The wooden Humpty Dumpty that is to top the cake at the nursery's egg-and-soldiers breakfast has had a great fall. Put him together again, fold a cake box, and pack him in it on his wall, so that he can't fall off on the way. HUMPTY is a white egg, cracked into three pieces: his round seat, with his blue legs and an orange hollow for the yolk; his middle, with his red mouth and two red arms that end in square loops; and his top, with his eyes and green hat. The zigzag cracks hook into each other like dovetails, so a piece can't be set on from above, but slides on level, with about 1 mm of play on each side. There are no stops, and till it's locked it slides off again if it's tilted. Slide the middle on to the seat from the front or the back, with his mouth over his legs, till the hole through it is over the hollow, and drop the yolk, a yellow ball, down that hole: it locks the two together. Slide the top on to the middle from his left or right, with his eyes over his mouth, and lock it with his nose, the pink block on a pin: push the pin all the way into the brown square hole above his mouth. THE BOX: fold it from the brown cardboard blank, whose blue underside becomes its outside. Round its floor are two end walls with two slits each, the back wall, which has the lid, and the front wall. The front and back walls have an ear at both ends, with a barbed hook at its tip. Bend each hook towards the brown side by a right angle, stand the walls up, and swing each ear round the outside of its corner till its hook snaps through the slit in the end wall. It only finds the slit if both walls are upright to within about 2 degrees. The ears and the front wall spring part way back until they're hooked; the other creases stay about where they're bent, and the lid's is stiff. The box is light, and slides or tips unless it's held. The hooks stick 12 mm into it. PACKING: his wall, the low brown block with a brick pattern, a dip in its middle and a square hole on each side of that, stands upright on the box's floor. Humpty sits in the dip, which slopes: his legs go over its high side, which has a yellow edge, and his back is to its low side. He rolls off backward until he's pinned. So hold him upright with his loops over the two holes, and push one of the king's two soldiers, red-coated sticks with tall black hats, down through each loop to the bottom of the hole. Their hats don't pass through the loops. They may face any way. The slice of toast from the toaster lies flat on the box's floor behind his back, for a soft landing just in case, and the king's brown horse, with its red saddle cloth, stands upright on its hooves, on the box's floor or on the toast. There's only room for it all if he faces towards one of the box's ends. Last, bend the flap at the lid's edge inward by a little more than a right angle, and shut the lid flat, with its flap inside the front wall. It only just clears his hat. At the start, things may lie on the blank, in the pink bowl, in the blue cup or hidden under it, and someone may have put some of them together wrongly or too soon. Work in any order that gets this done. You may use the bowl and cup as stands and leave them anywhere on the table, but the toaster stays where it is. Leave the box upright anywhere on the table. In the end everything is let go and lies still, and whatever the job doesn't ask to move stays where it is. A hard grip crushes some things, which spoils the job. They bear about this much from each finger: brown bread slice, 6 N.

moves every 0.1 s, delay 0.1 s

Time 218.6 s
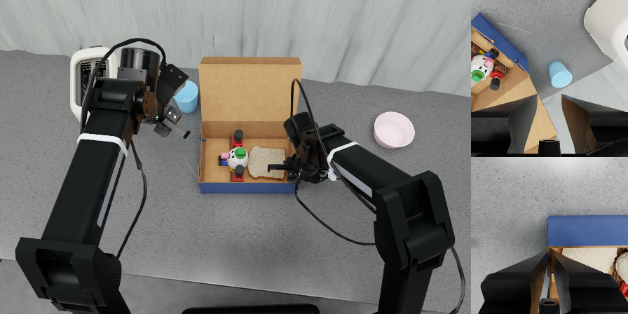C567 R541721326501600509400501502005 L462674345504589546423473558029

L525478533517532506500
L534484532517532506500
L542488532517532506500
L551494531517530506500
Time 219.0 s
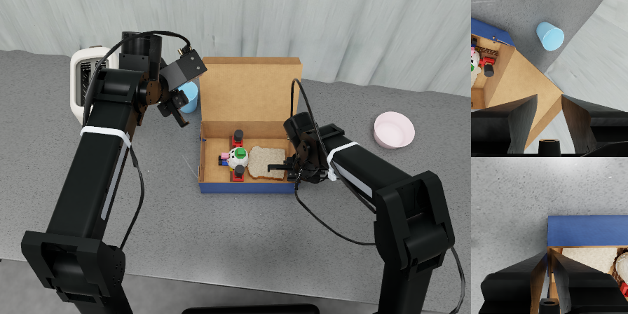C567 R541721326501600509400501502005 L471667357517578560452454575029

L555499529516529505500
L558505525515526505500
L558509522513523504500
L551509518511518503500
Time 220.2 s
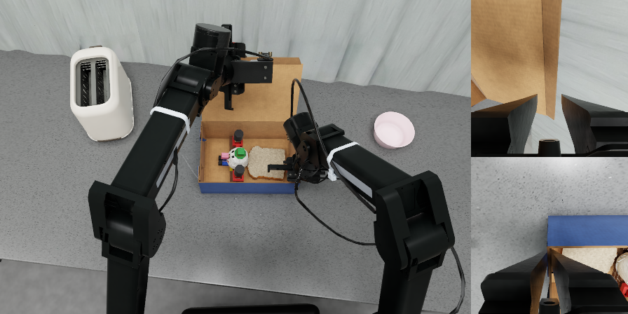C567 R541721326501600509400501502005 L507670375543563565501428569029

L501504500
L502503500
L501502500
hold
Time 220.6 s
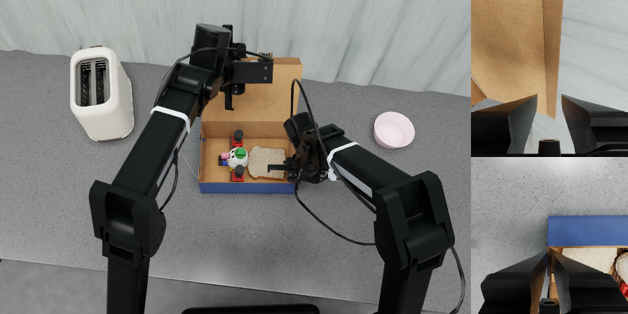C567 R541721326501600509400501502005 L508671374544563564501428570029

hold
hold
L502503506
L505506511
L506510513
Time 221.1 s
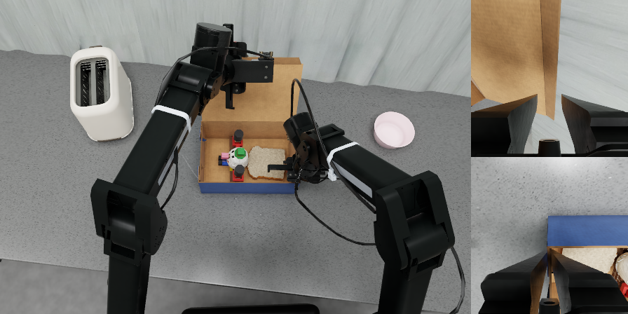C567 R541721326501600509400501502005 L508671376544562565501428569029

L507512513
L507511513
L507510512
L505507506
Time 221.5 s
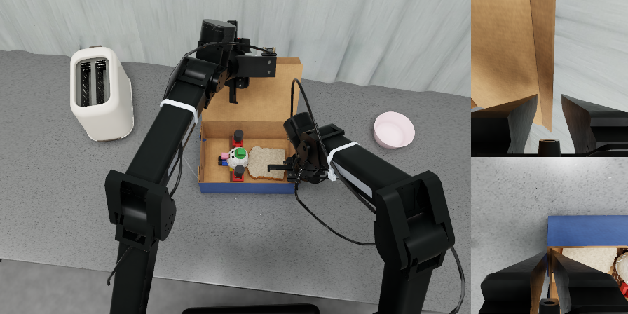C567 R541721326501600509400501502005 L510675382544562565501428569029

L503504501
L501503497499499500470
L501505496499499499470
L501505495500499499484
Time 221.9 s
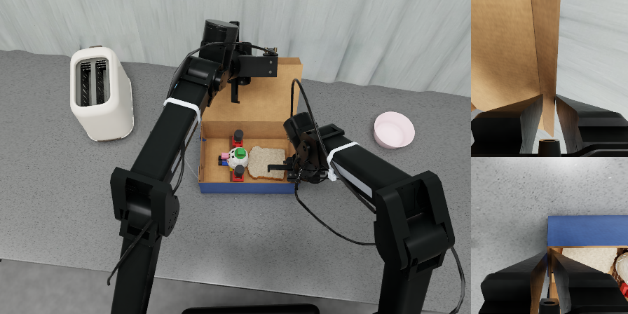C567 R541721326501600509400501502005 L511679382544564563501429571003

L500502496
L500501496
L500501496
L500501497505499500498
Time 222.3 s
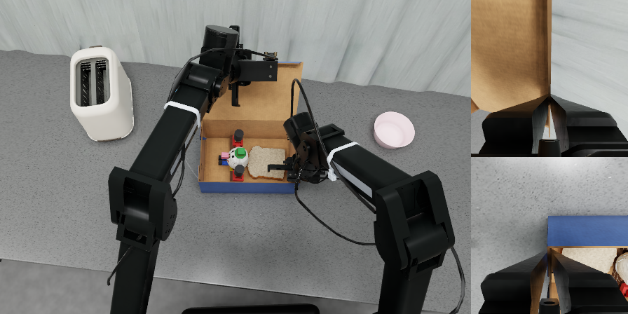C567 R541721326501600509400501502005 L511679382544562565501427568003

L500502497512499500498
L500502498516499499498
L500502499518499499498
L500501499518499499498
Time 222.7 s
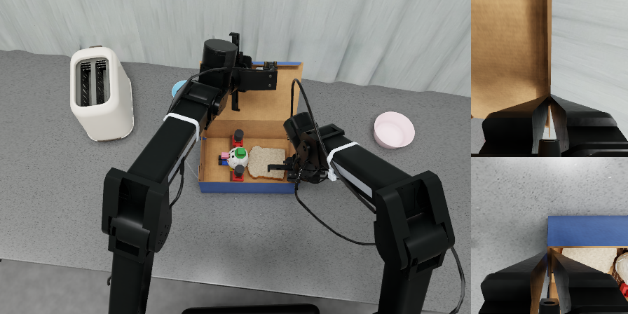C567 R541721326501600509400501502005 L511679381545547576500415553003

L500501499518499499498
L500501499518499499498
L500501499518499499498
L500499496518499499498
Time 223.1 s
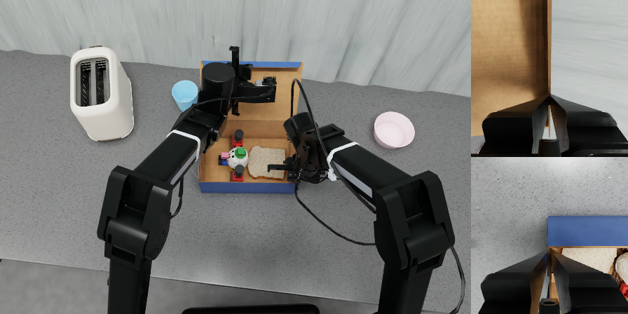C567 R541721326501600509400501502005 L511679381545528585500405531003

L500497494518499499498
L500495489517499499498
L500494484516499499498
L499493481515499499498
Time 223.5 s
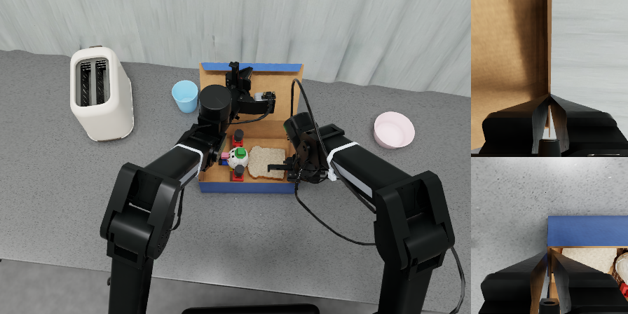C567 R541721326501600509400501502005 L511678378545509589500400510003

L499494480515499499498
L499495479514499499498
L500495479515499499498
L500496482513499499498
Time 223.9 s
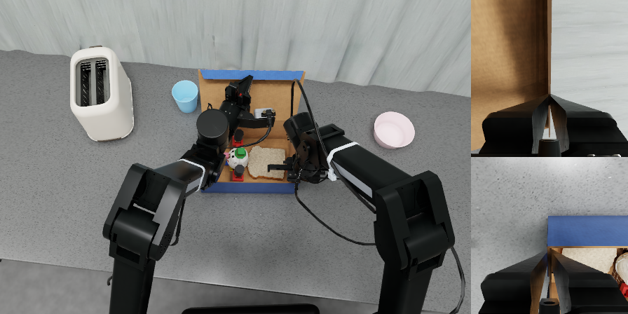C567 R541721326501600509400501502005 L511676371545492589499400491003

L500496484512499499498
L500497487509499500498
L501497490507499500498
L501497494504499500498
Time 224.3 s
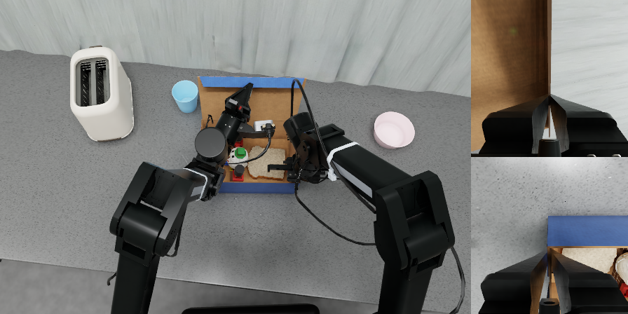C567 R541721326501600509400501502005 L511676367545482588499402480003

L501498496
L501498497
L501498498
L501498498
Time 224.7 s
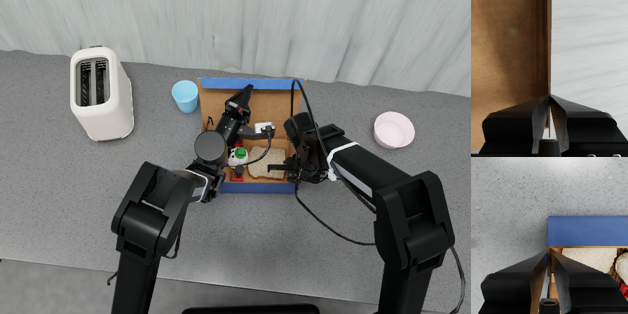C567 R541721326501600509400501502005 L511676366545481587499402479003

L501498498
L501498498
L501498499
L501498499
L501498499
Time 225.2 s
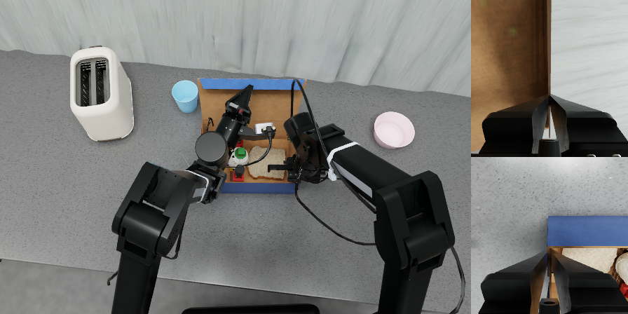C567 R541721326501600509400501502005 L511676366544481588499402479003

hold
hold
hold
R499500500500500501519 L500499500500501499514
R499499500500500501518 L500499500500501499509
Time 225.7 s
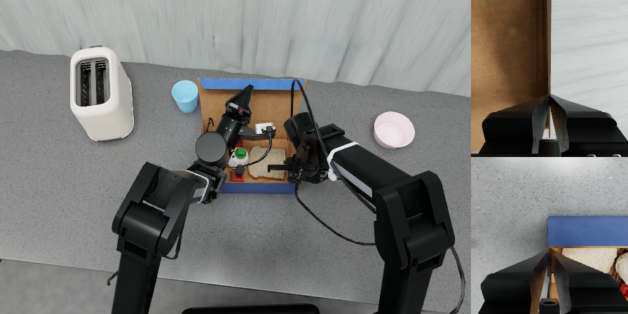C567 R541721326501600509400501502009 L511675366544480588500402478005

R499500500500500501513 L499499500500500500505
L496503503
L496503503
L497503502
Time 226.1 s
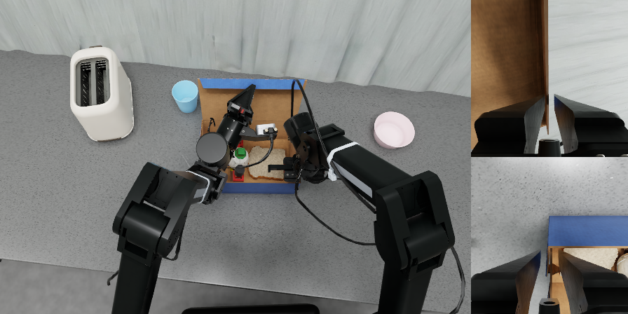C567 R542721326502600509400501502022 L512675365545480587499403477011

L498502502
hold
hold
R500477498500501500500 L495502492
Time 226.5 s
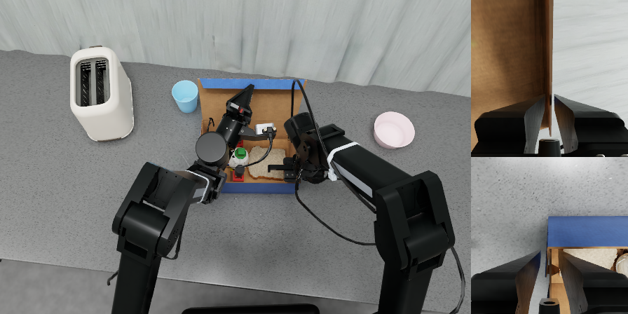C567 R541721326501600509400501502022 L511675366544480587500402478011

R502455496500503500500 L491504483
R513451498501515499517 L488504478
R524462500500526499517 L488503477
R532478500499533498510 L486477489495499494509
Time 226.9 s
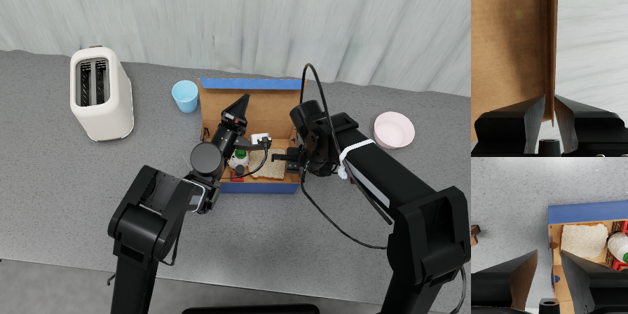C567 R543706326501599511401499513033 L508678359544482588500402480011

R533484501500535497500 L485451502489497489509
R531490503501535497500 L482438509484495485505
R532494504501535497500 L481449510479495486500
R532499504501535498500 L479459512474495484500
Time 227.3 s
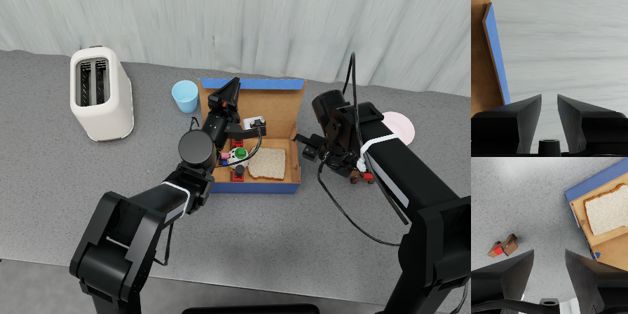C567 R557701327508599509419501558038 L501655360537488592485401493019

R532503503501535498500 L476459513472494482500
R531508503501535497500 L474470514470493480500
R531512503501535497500 L473479513469493479500
R532518504501535497500 L474493513468493478500
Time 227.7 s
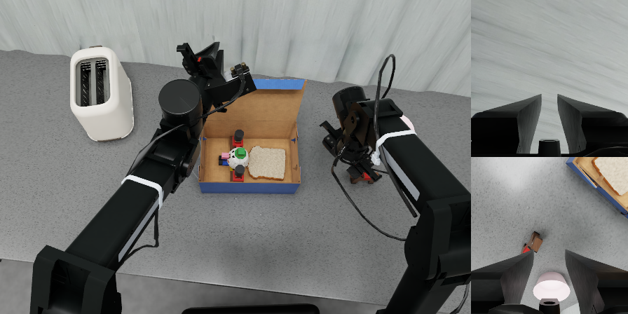C567 R567703328512599506447501585038 L492639364528506596463409517019

R532523505501535497500 L475499512468493478500
R532532504501535497500 L476507511469493477500
R532537503501535497500 L476515511468494477500
R520524501500522497500 L477527511469494477500
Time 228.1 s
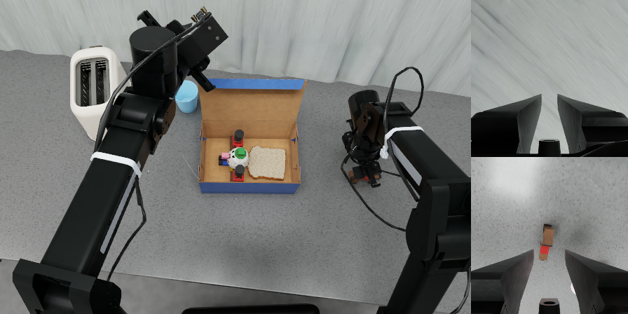C567 R581715330515599501494500600038 L480636370523536590433439542019

R509508500500509498500 L478535510469494477500
L480548510471494478500
L481556509472494478500
L487552508478496482500
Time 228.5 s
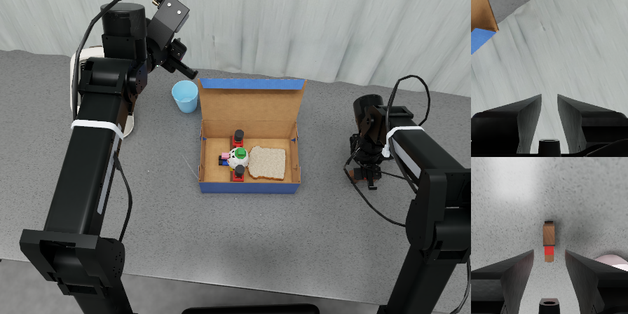C567 R583717330516599500502500600038 L471649373527556578417472549019

L491545506483497485500
L496530505489499489500
L497521504493499492500
L501510502497500496500
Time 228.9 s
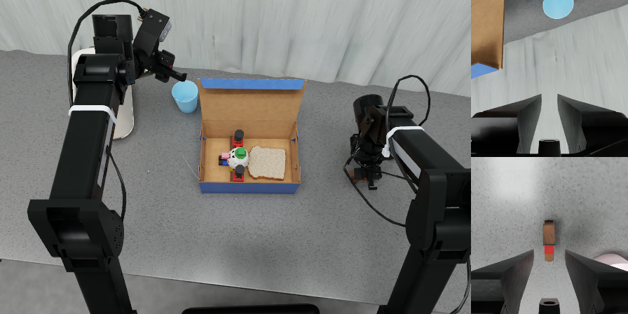C567 R583717330517599500502500600038 L466666375533567566411498546019

L503503501
L504501501
L504501501
L504501501
L504501501
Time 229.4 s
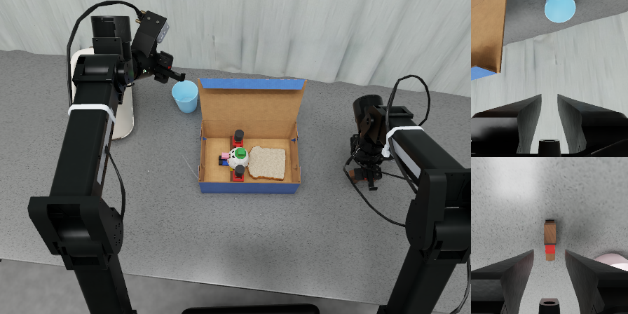C567 R583717330517599499502500600038 L466666375534567566411499546019

L503501501
L502500501
hold
hold
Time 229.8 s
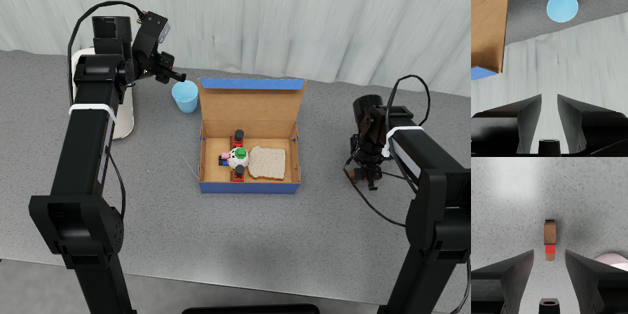C567 R583717330517599499502500600038 L466667375535567566412500547019

hold
R501510500
R503518500
R504522500
R504519500
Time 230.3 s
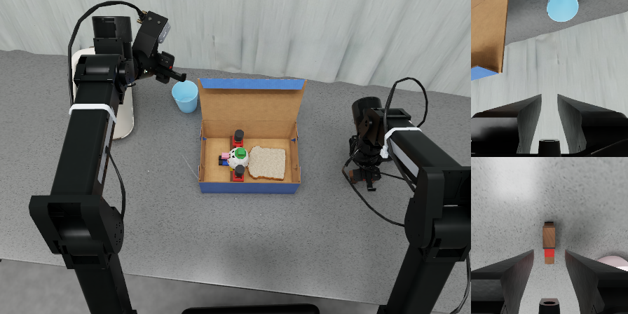C567 R583721330517598499503500600038 L466667375535567566412500547019

R503515501
R502510500
R503509499
R503510499
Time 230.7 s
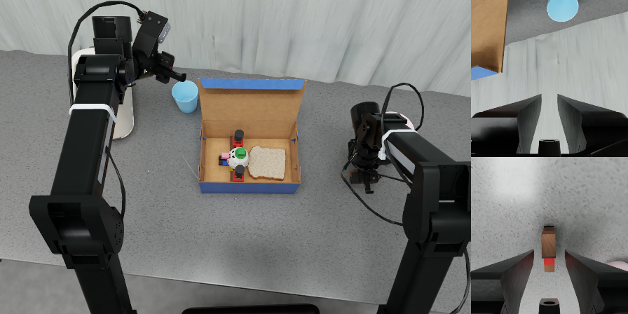C567 R584724331517598500503500600038 L466667375535567566412500547019

R503511499
R502511499
R502511499
R502509498
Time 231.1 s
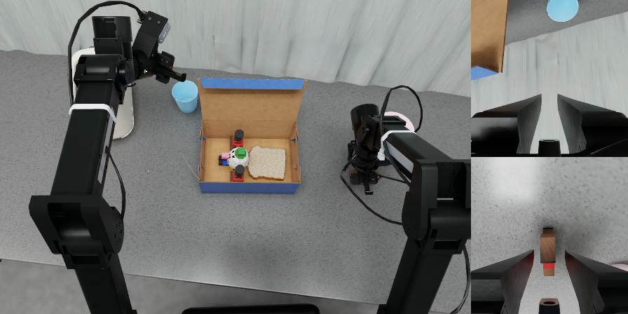C567 R584727331517598500503500600038 L466667375535567566412500547019

R502506498499499500462
R502504499500499500462
R502503499500500500476
R502503499500500500485
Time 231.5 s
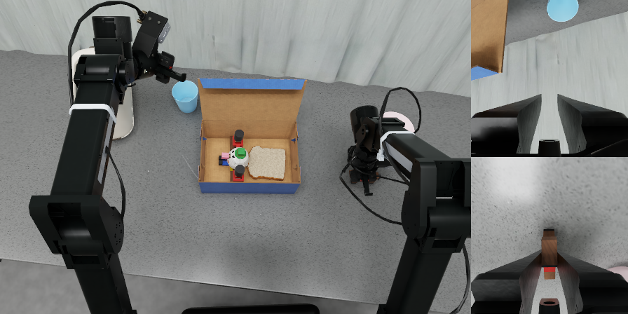C567 R585728330517598500502500600017 L466667375535567566412500547019

R501503499499500500485
R501503499499500500485
R501502499
R501502499
R501502499
R501502499
R501502499
R501502499
R500502499
R500502499
R501502499
R501502499
hold
R500502499
R500480499
R500457499
R493443495500496500490
R485441492501492500490
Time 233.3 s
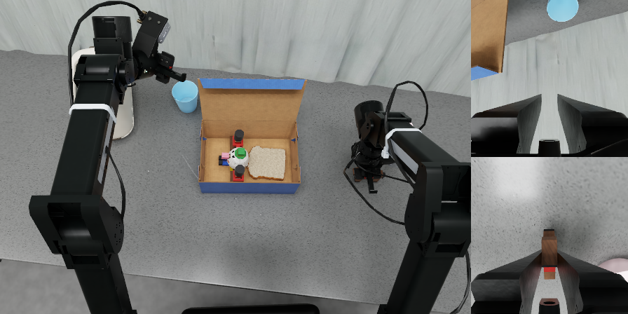C567 R585717330517598500502499600017 L466667375535567566412500547019

R471451484499485500490
R462457481499481500490
R453464485499477500490
R450469489499475500490
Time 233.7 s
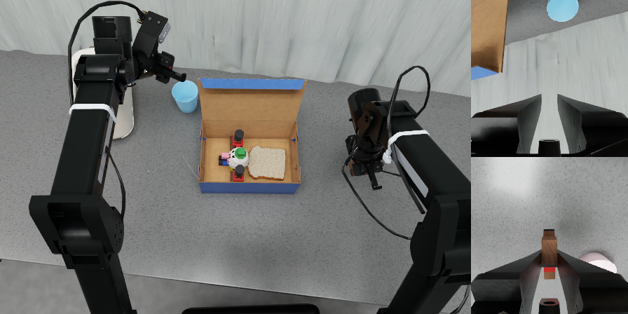C567 R572700325517598504479500598017 L466667375535567566412500547019

R447475496499474500490
R446477502500473500490
R445484506500473500490
R444490508500473500490
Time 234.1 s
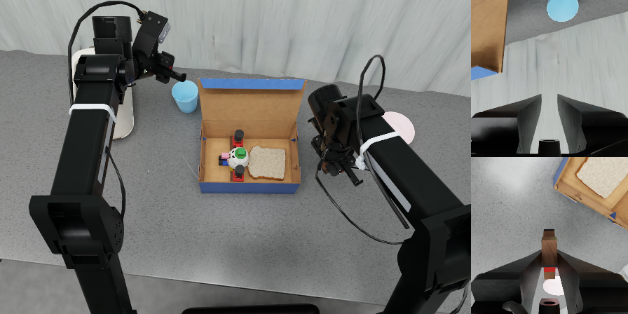C567 R551693326514599509447500585017 L466667375535567566412500547019

R446498513500474500490
R447503518501474500490
R451511523501476500490
R453515526501477500490
